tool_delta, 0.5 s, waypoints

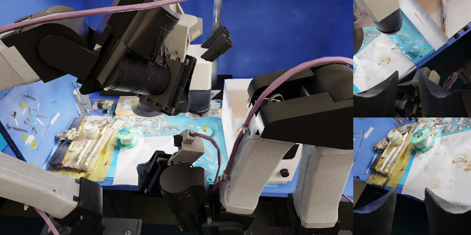R -87 465 382, -45 9 89, 77 54 33, 40. L -6 280 387, 53 56 63, 76 1 -65, 28. Camera 557, -3 63 77, 100 4 0

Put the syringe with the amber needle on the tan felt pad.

R500500499500499500500 L541587578501454520501
